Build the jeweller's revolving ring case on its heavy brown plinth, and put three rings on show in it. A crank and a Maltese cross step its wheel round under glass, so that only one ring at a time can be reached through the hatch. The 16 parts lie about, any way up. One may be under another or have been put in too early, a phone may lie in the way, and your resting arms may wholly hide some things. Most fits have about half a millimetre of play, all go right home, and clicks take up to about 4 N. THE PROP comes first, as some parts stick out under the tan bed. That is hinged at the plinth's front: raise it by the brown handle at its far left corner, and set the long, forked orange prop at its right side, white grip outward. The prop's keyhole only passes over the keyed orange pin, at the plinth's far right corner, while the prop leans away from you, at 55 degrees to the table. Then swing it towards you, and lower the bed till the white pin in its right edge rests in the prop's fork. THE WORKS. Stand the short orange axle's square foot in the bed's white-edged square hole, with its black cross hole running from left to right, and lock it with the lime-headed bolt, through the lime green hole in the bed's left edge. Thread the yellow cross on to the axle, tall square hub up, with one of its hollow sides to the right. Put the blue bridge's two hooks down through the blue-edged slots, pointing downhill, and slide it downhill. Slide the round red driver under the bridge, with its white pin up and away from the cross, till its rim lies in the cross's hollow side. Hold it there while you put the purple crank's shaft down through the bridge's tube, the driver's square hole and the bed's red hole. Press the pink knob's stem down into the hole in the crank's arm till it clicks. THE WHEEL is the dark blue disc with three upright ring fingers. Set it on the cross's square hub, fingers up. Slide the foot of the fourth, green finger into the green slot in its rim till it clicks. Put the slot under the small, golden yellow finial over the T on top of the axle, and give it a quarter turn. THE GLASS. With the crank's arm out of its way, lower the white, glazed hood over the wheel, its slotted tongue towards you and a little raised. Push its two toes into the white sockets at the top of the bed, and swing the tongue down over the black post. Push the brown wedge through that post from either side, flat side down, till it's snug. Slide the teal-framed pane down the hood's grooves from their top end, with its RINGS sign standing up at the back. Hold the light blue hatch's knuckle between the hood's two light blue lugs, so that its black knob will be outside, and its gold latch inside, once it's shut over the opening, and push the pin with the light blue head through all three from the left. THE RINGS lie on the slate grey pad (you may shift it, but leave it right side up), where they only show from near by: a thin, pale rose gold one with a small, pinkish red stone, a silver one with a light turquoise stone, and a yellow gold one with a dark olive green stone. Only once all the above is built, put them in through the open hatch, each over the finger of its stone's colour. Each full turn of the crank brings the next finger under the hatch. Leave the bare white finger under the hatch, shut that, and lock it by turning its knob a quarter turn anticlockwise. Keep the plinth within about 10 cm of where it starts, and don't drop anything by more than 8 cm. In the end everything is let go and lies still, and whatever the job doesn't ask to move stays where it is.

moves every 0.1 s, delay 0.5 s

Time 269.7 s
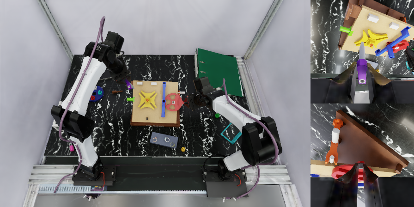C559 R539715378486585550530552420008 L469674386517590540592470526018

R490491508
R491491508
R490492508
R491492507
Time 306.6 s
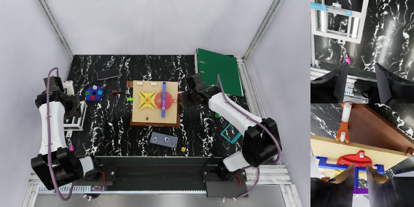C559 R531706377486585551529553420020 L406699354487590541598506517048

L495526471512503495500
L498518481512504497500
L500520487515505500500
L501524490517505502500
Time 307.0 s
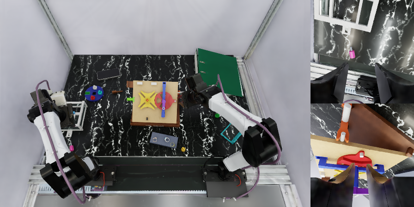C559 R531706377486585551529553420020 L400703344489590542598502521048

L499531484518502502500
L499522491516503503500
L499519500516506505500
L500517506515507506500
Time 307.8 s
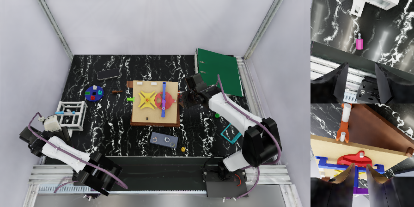C559 R531706377486585551529553420020 L396717325484584553595498532048

L501507510510505504500
L502507510509505503500
L502509509509504503500
L503510508509504503500
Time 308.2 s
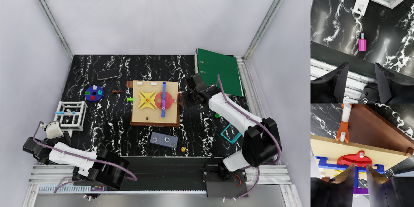C559 R531706377486585551529553420020 L395723322479579558594500534048

L502510508510503503500
L503508509509504503500
L503504510508504502500
L503502511507505502500
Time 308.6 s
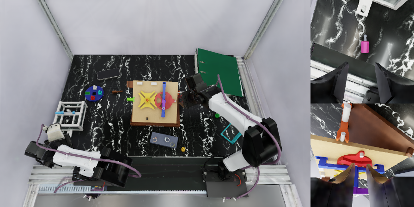C559 R531706377486585551529553420020 L394725322476576561594503534048

L503501511507505501500
L504502510507505500500
L505502510507505500500
L505502509506505500500
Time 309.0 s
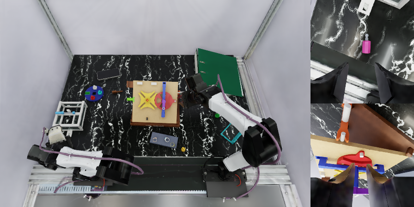C559 R531706377486585551529553420020 L394728321473574562593504536048

L504500507505504500500
L501498505504502500500
L500498503
hold
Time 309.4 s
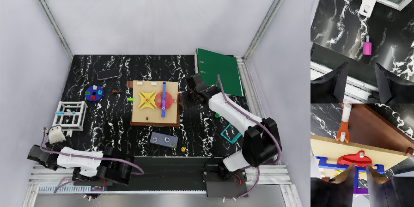C559 R531706377486585551529553420020 L394728322473572563594505535048

hold
L501501499
L501501498
L501501498
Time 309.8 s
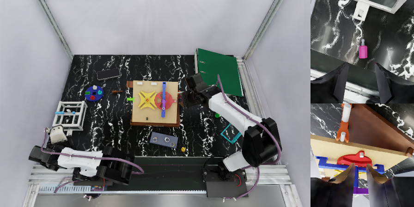C559 R531706377486585551529553420020 L395728324475569568595503531048

L501501499
L501501499
L502501499
L501501499
L502501499
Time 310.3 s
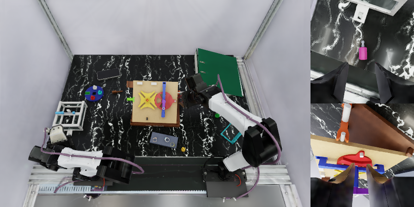C559 R531706377486585551529553420020 L395728324475568569595503531048

L501509503
L501515506500499497500
L500516506
L495513506
L490509505501497502500
L489506504501497503500
L490506504500497503500
L490505504500498503500
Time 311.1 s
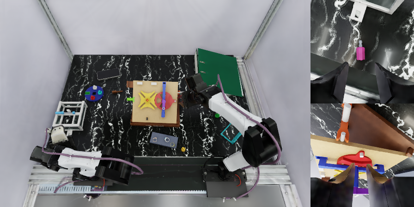C559 R531706377486585551529553420020 L396731325478569569595500530048

L491504504500498503500
L491506503500497502500
L491506503499497503500
L492505503499498503500
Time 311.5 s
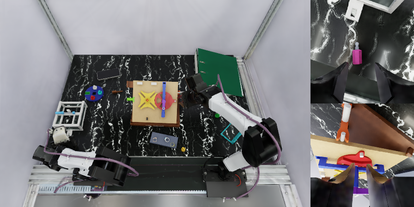C559 R531706377486585551529553420020 L396734326479569569595498531048

L492504502499498503500
L491503502500497503500
L491502501500497503500
L492501501500498503500
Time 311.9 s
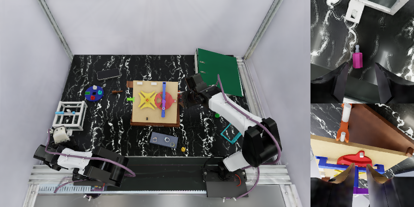C559 R531706377486585551529553420020 L396736327479569570595497531048

L494500500499498502500
L495500500
L495500499
L496500499
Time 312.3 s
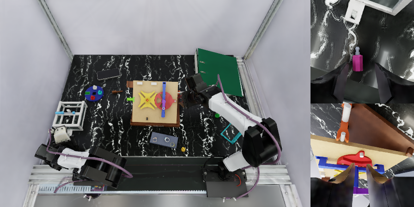C559 R531706377486585551529553420020 L395738328479569569595498531048

L496500499
L497500499
L498500500
hold
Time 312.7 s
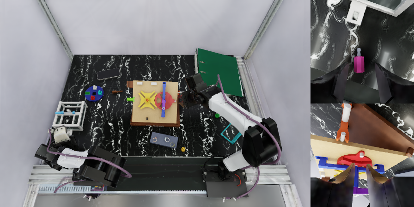C559 R531706377486585551529553420020 L395738328478569570595498531048

hold
hold
hold
L500499500501500500460
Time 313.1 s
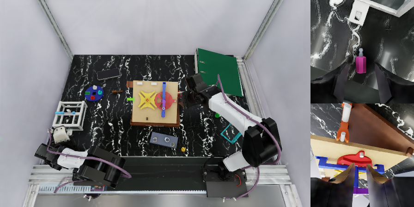C559 R531706377486585551529553420020 L394738328477569569595499533048

L500499500501500500460
L500499500501501500461
L501500501500501500484
L501500501500501500484
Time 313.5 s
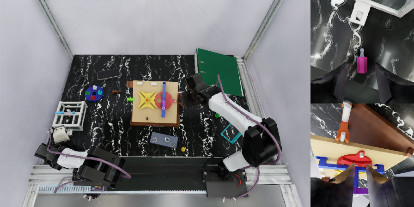C559 R531706377486585551529553420020 L393738328476569568594500533048

L501499501501501500484
L501494500500501500490
L501489500
L501478500
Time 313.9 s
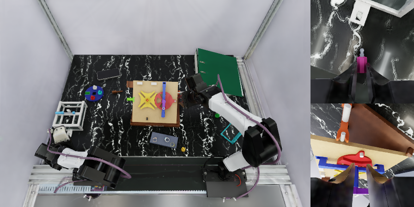C559 R531706377486585551529553420020 L393738328476569568594500533016

L501467500
L498469501
L500479501
L504493500
L504496500
L501495501
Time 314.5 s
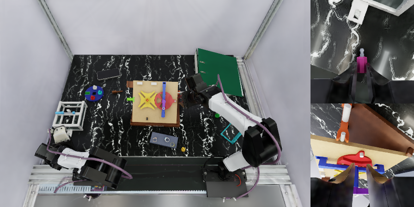C559 R531706377486585551529553420020 L394737328477570568594499533016

L500494501
L499494501
L498494501
L499496501
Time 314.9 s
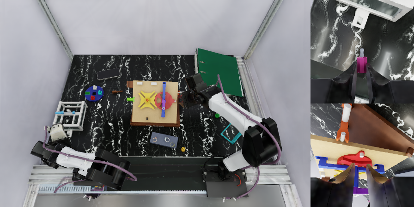C559 R531706377486585551529553420020 L394731328476569568594500533016

hold
hold
hold
hold
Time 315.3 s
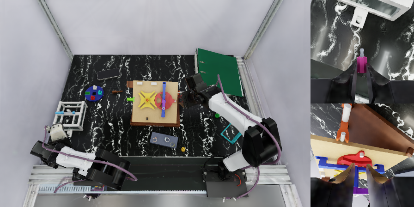C559 R531706377486585551529553420020 L394730328477570568594499533016

hold
R507481500495499504500 L505482512500502494490
R513462499489499508500 L511464523500505487490
R517447501484498512500 L519450535498506481490
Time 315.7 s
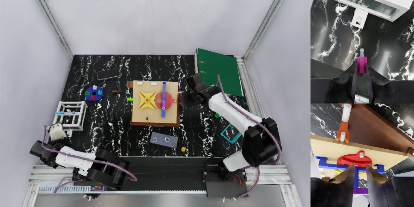C559 R531706377486585551529553420020 L394730328477569568595499532016

R517447497480497514500 L525450536496503476490
R514462488476495515500 L536458534492501473490
R510473482473494516500 L540464530488499472490
R508481480474494516500 L539471524486497475490
R506483481478495516500 L536477519486496478490
R504485481480495516500 L533482515485495481490
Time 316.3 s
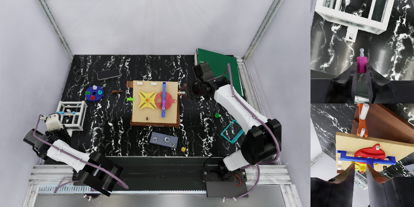C559 R534692383479584550522554419020 L396717337490569572597492521016

R501491481485496512500 L522491507487494487490
R502491485487497513500 L522491508487494489490
R502492487488497513500 L525491509487495490490
R505489492488498515500 L529486514486497490490
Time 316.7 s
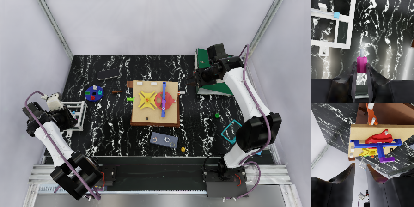C559 R539680386467587536515543411020 L407703350513573567595471512016

R504492494490499512500 L521490511489496493490
R503496491491499512500 L522492509488495494490
R502498489491498512500 L525494507486495494490
R503499490492499513500 L532490512485497494490
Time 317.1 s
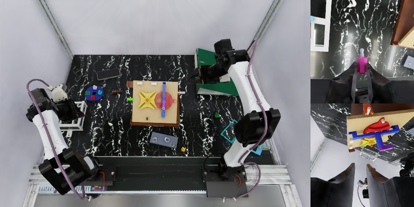C559 R541676384457586526512534407020 L415697356525576560590459514016

R503501491492499510500 L523494509488497495490
R500503491493499508500 L523496507487495496490
R497503490494498506500 L526497505486495497490
R497503490494498505500 L534494509485496497490
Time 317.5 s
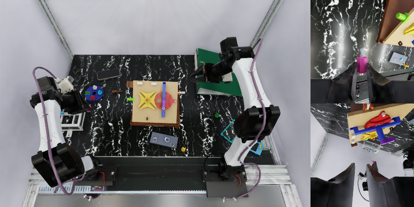C559 R543674385449583521508529405020 L424692361533578553587453515016

R498504490494498504500 L526497507488497498490
R499504491495498504500 L525499504488495499490
R499504492495498503500 L526500503487495500490
R500503494496499502500 L535498505486496500490
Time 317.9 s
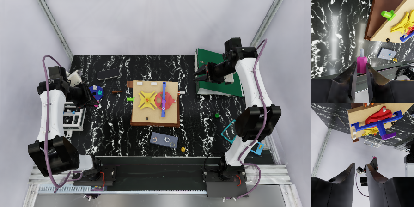C559 R545673385444580520505528404020 L433688366539580544584449517016

R500501497 L527500504489497501490
L526502501488495502490
L527503499488495503490
L535501501487496503490
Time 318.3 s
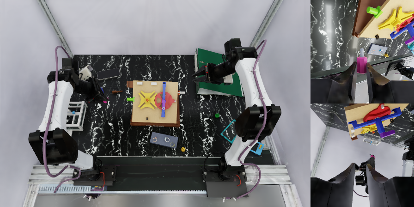C559 R544673384442579518506526404020 L444686369544582536583447520016

L527503501489496503490
L525506499489495504490
L526506497489495504490
L535505496489496505490
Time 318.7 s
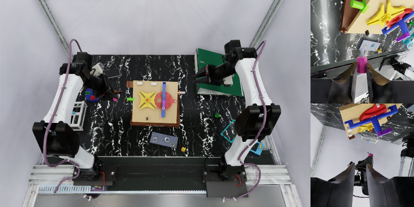C559 R544674383440579515506523403020 L456685371547584527582447522016

L527506497491497504490
L526508496490496505490
L526509495490495506490
L534509494490495507490
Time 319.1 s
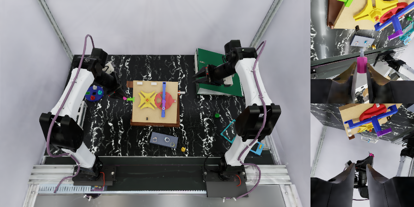C559 R544674383440579515506523403020 L467684371548586518582449525016

L527509493492496507490
L525511492492496507490
L524512492492495508490
L531513491492495508490
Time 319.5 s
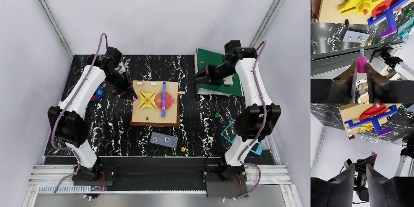C559 R544674383440579515506523403020 L478684370548587511583451527016

L524513492493496508490
L523514490493496508490
L519513492494495508490
L519513493495495508490
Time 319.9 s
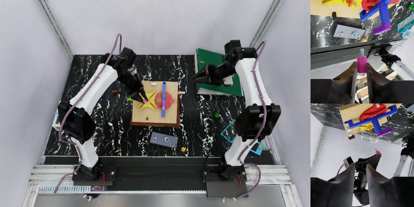C559 R544674383440579515506523403020 L491686368546589503584455530016

L514513494496496508490
L511513494496496507490
L507512497497496507490
L506511498498496507490
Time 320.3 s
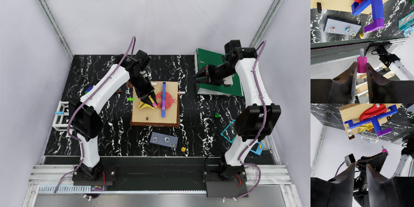C559 R544674383440579515506523403020 L500688364544590497586459531016

L504511499498496507490
L502512499499496507490
L500512501499496506490
L499512503499496506490
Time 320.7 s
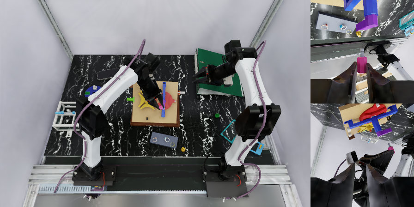C559 R544674383440579515506523403020 L507690361542591493587462532016

L497513505499496506490
L496515508500497506490
L495514509501497505490
L495511508501497505490
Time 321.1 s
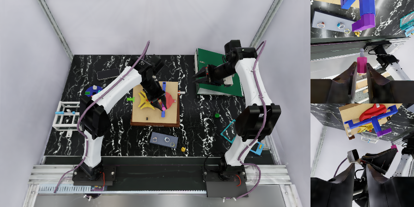C559 R544674383440579515506523403020 L510692360540591492588464533016

L495508507502497504490
L495508507502497504490
L495508506502497504490
L495508506502497504490
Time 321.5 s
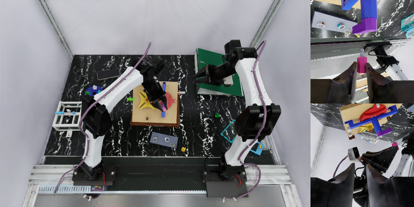C559 R544674383440579515506523403020 L511694360539592490588466534016

L495508506502497504490
L495507505501497504490
L496507503500498504490
L496506501499499503490
L497505500
L498504499
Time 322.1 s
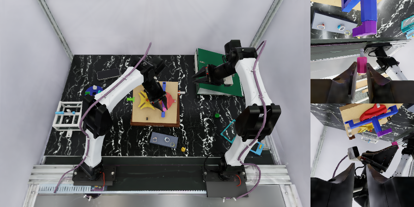C559 R544674383440579515506523403020 L511694361538592491588467534016

L498502499
L498501499
L498500499
L499499499
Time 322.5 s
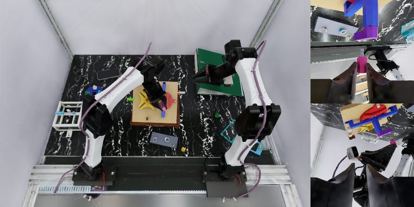C559 R544674383440579515506523403020 L510695362536593493588468535016

L499499498
L500498498
L500498498
L500498499
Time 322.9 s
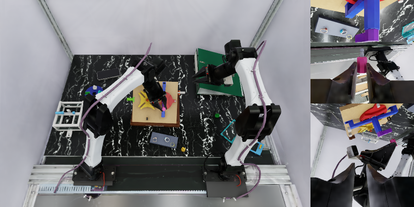C559 R544674383440579515506523403020 L510696363536593493588469535016

L501498499
L501498499
L501498500
L501498500
L501499500
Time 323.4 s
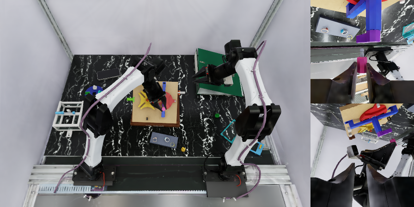C559 R544674383440579515506523403020 L510696362535593492588470536016

L501500501
hold
L501501501
L501501502
L501502502
L501502502
L501503502
L501503502
L500504503
L500505503
L501505503
L501506503
L501506503
L501507503
L501507504
L501507504
L501507504
L502507504
L502507504
L502507504
L501506503
L501504503
L500504503
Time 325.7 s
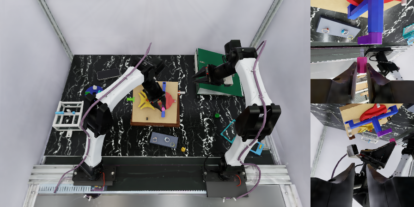C559 R544674383440579515506523403020 L510697363535593492588470536016

L500503502
L500503502
L500502501
L500502501
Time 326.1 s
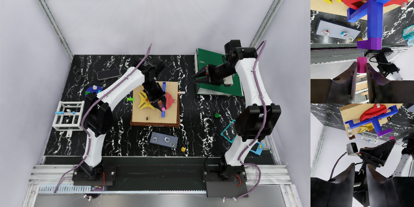C559 R544674383440579515506523403020 L510699364535593492588470536016

L500502501
L500502501
hold
hold
